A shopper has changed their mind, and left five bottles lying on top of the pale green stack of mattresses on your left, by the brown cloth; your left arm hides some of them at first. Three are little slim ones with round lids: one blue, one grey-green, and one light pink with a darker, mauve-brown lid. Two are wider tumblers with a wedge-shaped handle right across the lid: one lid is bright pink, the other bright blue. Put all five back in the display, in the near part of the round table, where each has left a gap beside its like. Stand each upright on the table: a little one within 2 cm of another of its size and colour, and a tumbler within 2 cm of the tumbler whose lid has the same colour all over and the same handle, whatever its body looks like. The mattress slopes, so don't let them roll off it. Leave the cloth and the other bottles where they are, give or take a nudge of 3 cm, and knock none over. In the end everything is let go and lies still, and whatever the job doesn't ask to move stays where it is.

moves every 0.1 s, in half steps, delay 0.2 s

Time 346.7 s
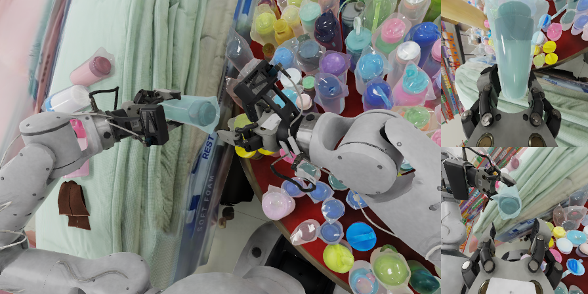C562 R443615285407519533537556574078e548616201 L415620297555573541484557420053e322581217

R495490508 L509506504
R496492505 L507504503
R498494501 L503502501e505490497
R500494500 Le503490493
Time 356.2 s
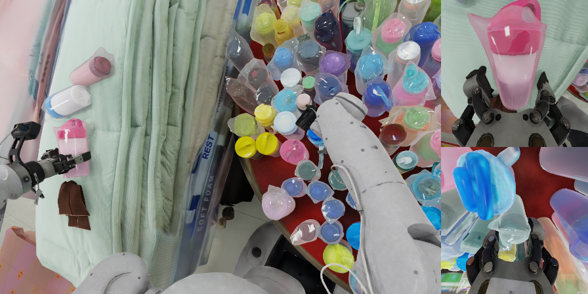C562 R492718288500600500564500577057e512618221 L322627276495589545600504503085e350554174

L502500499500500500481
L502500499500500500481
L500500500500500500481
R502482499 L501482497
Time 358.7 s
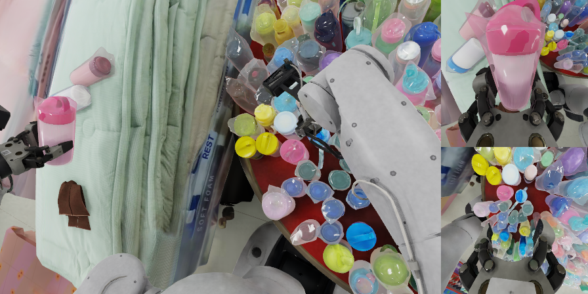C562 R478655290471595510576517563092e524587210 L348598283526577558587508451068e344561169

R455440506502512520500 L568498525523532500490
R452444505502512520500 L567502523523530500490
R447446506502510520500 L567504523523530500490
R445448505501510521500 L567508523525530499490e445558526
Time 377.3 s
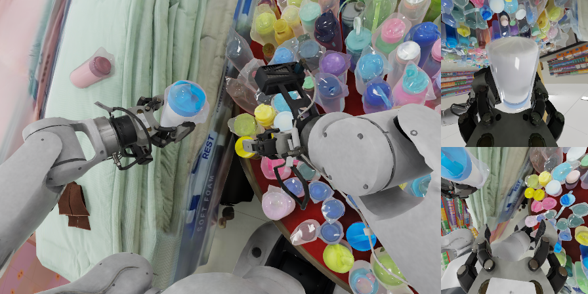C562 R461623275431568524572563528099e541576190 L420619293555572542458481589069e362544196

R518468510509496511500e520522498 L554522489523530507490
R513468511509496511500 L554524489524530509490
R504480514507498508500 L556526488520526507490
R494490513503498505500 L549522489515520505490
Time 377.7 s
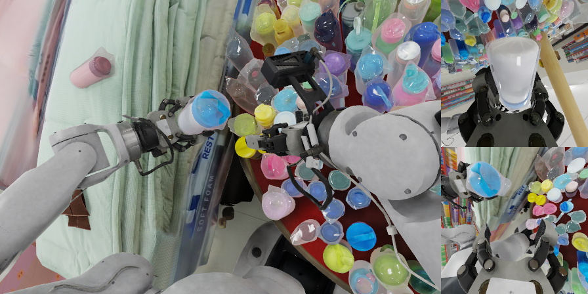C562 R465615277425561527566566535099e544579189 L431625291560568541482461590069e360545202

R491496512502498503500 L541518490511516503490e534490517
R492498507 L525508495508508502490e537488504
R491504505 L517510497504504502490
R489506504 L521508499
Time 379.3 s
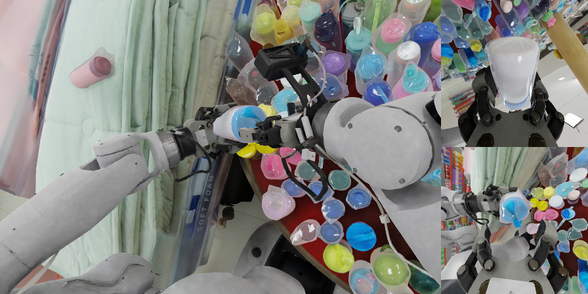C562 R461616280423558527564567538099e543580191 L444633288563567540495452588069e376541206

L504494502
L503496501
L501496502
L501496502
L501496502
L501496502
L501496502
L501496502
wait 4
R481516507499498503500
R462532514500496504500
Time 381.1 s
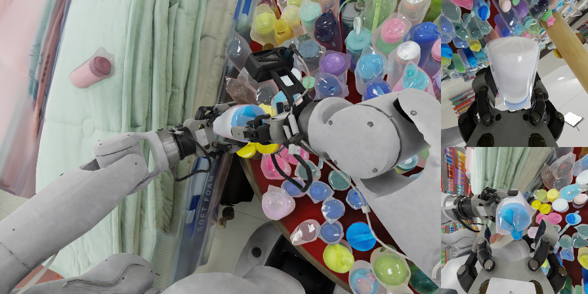C562 R453622283422556527562568539099e540583196 L445631288564566540495451587069e377541206

R488512503498500501460 L496504500
R496506500498500501460 L497504499
R500502500500500500461
R500502500500500500471
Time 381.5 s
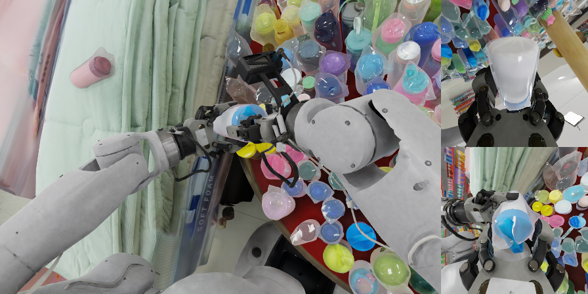C562 R450624284421556526562568539078e538584199 L445632288563566541495451587069e380541205

R500502500500500500471
R500502500500500500471
L499502498497500499524
L499502498497500499524
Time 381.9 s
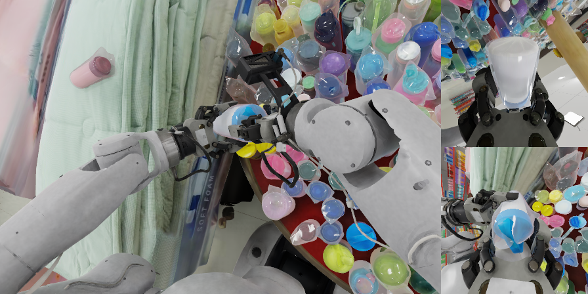C562 R450624284421556526562568539078e538584199 L445632288563566541495451587069e380541205

L500502500500500500519
hold
hold
L499504498
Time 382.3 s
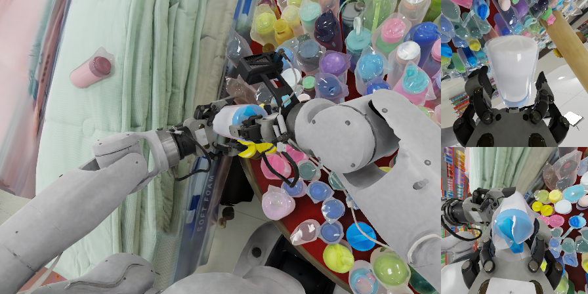C562 R450625284421556526562568539078e538584199 L445631288564566541495451587091e380541205

L499504498
L481484488
L466466478
R509502495 L452452482e481502432
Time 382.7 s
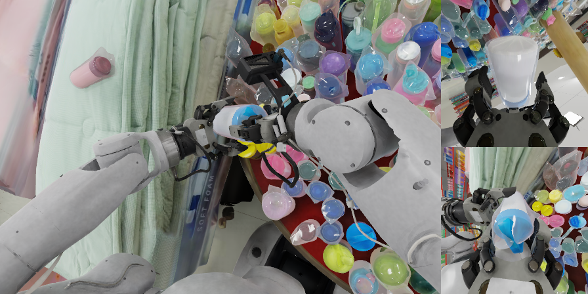C562 R450625284421556526562568539078e539584198 L444631287563566540496452588091e379541202

R516506488 L447450485499498498500e482504434
R526508482 L438456497491486496500
R530510480501500497490 L437460507484478493500
R533510478503498493490 L443466518482474492500
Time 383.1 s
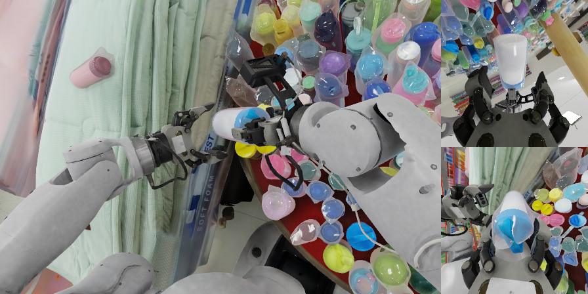C562 R451626282421556526561569539078e540584197 L435624283563567539494454589091e376541193

R532512476504496491490e524506478 L449474521479470492500
R532512476506494490490e522504478 L456480519478470490500
R530510475507492489490 L456482519478470490500e508500498
R531512474507490484490 L456484519477470493500e507500500
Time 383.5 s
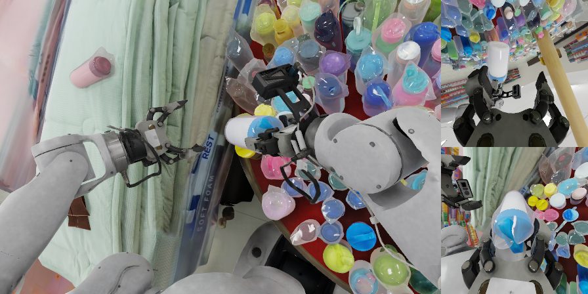C562 R458628277424560525564564543078e544584192 L424618286560569540472471592091e376542189

R534512475508490482490 L459482517476470491500
R535512477509490483490 L459484517479468492495
R532512476509490483490 L456486519479468492495e509498504
R532512476507490484490 L455486518479468492494e492500507
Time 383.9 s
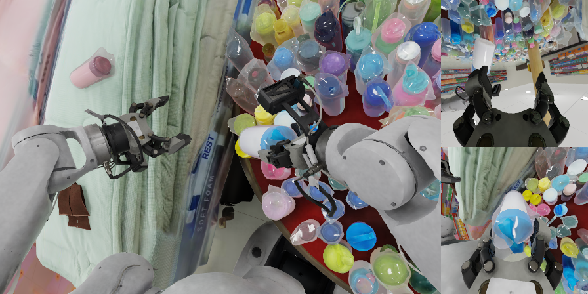C562 R464631272429567523567553551078e547582188 L416614289556572541450490586090e380541189

R531512474506488483490 L459482517479468489500
R532512476506488483490 L458482516480468491500
R532512476507488484490e513502483 L456484517479468492500e486500508
R532512476507488484490e515504482 L456484517479468492500e460502507
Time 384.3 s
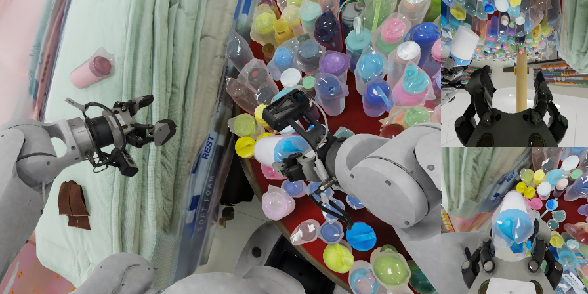C562 R470634267435573521568544558078e548581185 L408612292552575542434505575085e381541190

R531512477505488485490 L465480516481470488500
R530512475505488485490 L464480517484470489500
R532512476506488483490 L459484517482468490500e476502510
R534514475506488483490 L458486516482468490500e477502512
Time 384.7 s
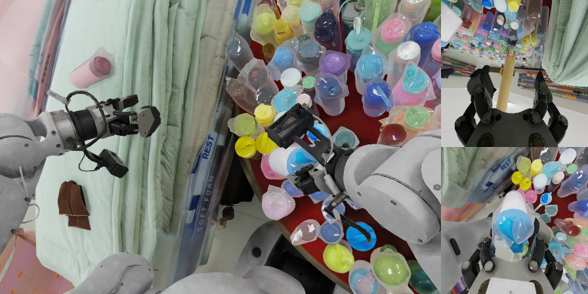C562 R476637262442580518566533567078e550581181 L399609296547578542418521553084e378541192

R532514476505488485490 L463482515481468488500
R532514476502488485490 L458484516482466490500
R532514476504486484490 L459486517482466490500
R531514477504486484490 L458486516484466489500
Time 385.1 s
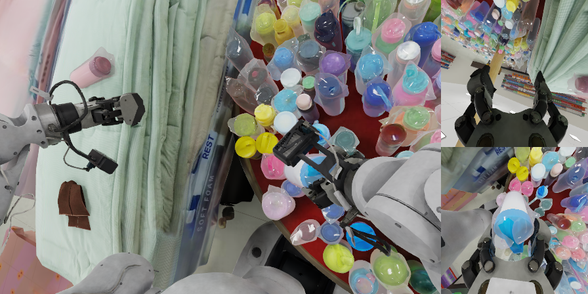C562 R482639258449585516563524574078e552580178 L392606298543580542411532531084e376541195

R532516476502486485490 L457486518485468490500
R533516478502486485490 L456488517485466490500
R533516478502486485490 L456488517485466490500
R531516477502486485490e512510486 L456490517485466490500
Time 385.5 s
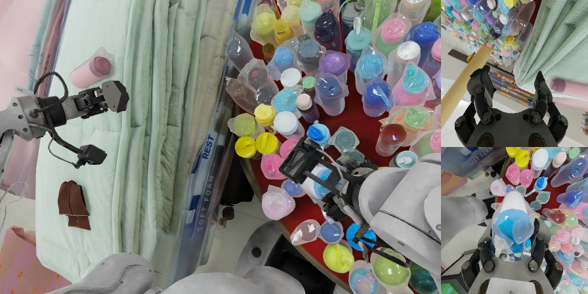C562 R488642253457589513557515581078e553580176 L384604302539582542409541504084e375541198

R531516477502486485490e512510486 L457490518484466489500
R528518476502486487490 L458490516484466489500
R530518475501486486490 L456490517487464489500
R532518476501486486490 L456490517488464491500
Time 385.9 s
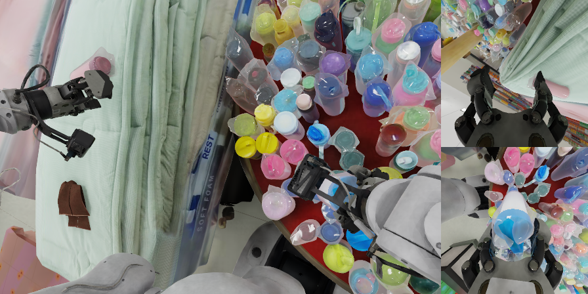C562 R494646248466594511548507587078e555581173 L374601305534584541416548473084e376541203

R531518477501486486490 L456492517488466491500
R531520477501486486490 L456492517488466491500
R531520477501484486490 L456492517487464489500
R532522479500484484490e497488488 L457492518487464489500
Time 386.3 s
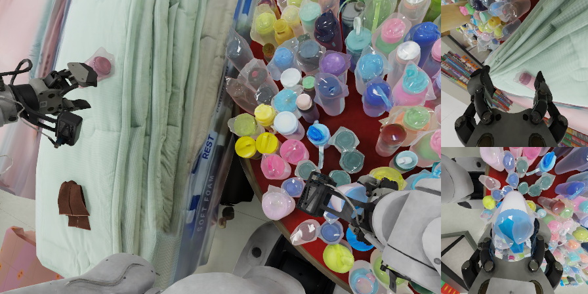C562 R500650243475596508539502592078e556582170 L365600308530586542430549448084e376541208

R532522479498486485490e496486489 L455494518489464490500
R529522478498486485490 L455496518489464490500
R529522478498484485490 L456496517489464490500
R527524479498484485490 L456496517490464492500e481508523
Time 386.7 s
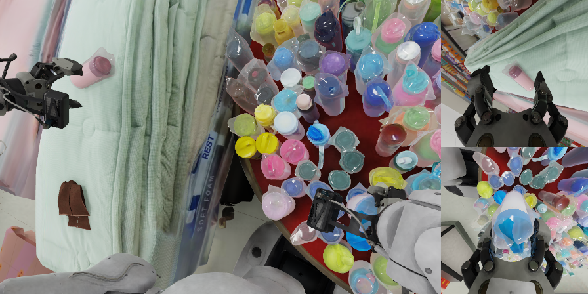C562 R506654239484599505528500596078e556581169 L357598312525587541451549428084e375543214

R526526482499484487490 L455496518490464492500e478510522
R525532480497484488490 L457496518491464489500
R525534480497486488490e497496499 L457496518492464491500
R520536483496488489490e497496502 L455498518492464491500
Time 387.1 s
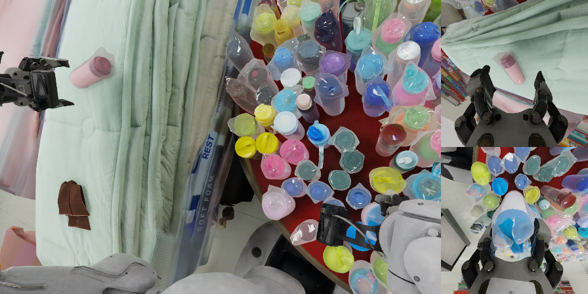C562 R511659235493600503516498599078e556582168 L348598315521589541476545414084e373544220

R518534487497490490490 L454500520492462491500
R511536491499494494490 L451504522493466492500
R505532492 L454504520497476495500e502520546
R504526495499498498490 L459504517498482497500e502520543
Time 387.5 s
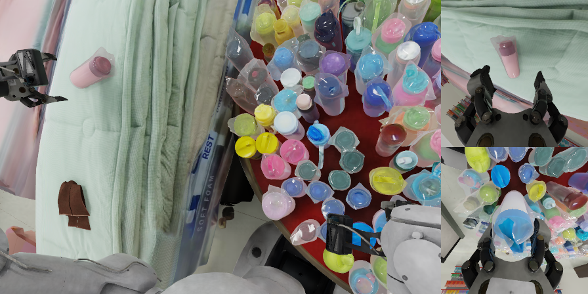C562 R514665233499600501509499600078e557582168 L341598318517590541499541409084e372547225

R503518498 L471504510497488499500
R502516499 L483510510497494499500
R502514499 L488514512
R502514499 L490514511499498498500
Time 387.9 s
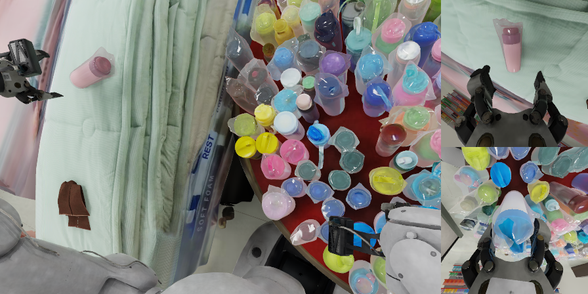C562 R514669232499600501507499600078e558585169 L334599321514590541511540409084e371550232

R502514499e497498507 L493510509e507508516
R502512499e496496505 L495508508e512506516
R504508500 L491508505499498503500
R504506502 L494506506
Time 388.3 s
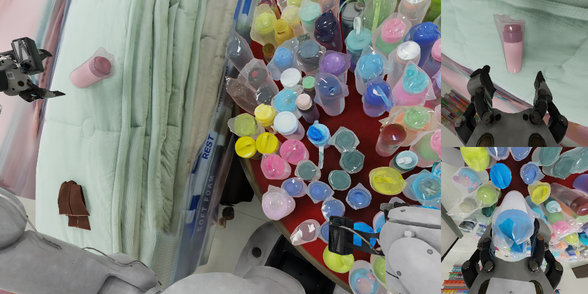C562 R514672232499600500507500600078e558585170 L332601323515590540512539409084e371552235

R503508501 L494506506
R502508499 L494506506500498500500
R502506499 L496504505
R503504501
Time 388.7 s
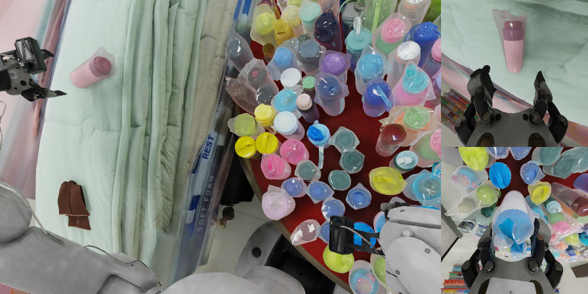C562 R514673232499600501507499600078e558585170 L331603324514590540513539409084e371552237

hold
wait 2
R503528501499502498490 L500514507497500499500
R502556499498502497490 L502530515496502500500
R499572494 L507538519493502500500
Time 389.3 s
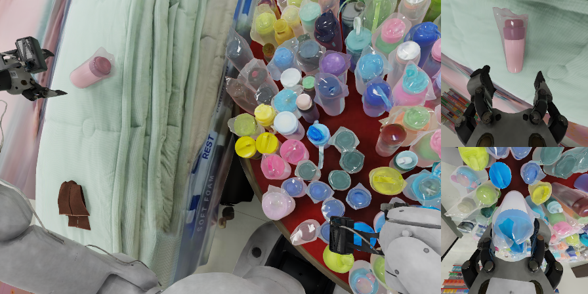C562 R515674232500600501508499600078e558586171 L331603325514591540514538409084e371553238

R499572494 L507536519494502501500
R499570494 L506536518
R500570496 L506536518496502500500
R500570496 L506536515e506520526
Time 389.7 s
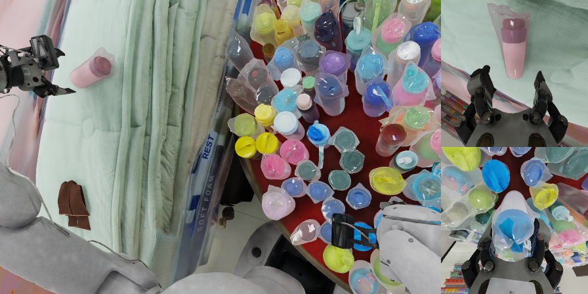C562 R515687232501600501508499600078e559591175 L331610328513592537513535407084e370556242

R500572496 L504532514
R500570496 L501528509
R500568496e504548519 L502526508
R500562496e502544515 L505526509
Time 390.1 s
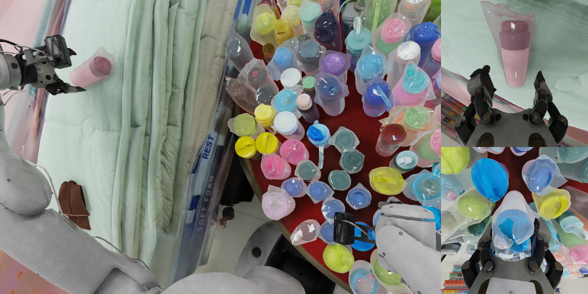C562 R515700232501600501508499600078e559599179 L332616331514593535513534407084e371559246

R498556497 L507522508
R499544498 L504520507
R501538497 L503516505e511512514
R500526500 L502514503e512512516
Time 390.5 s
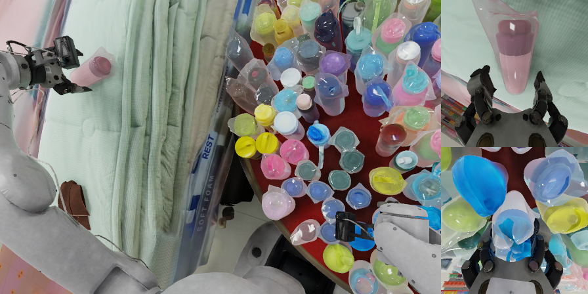C562 R515713232501600500508500600078e559606183 L333621333514593535513533407084e372561248

R500520500 L500510500
R500510500500500500514 L501506502498500501460
R500504500500500500511 L501500502498500501460
R500502500502500499509 L500500500500500500464
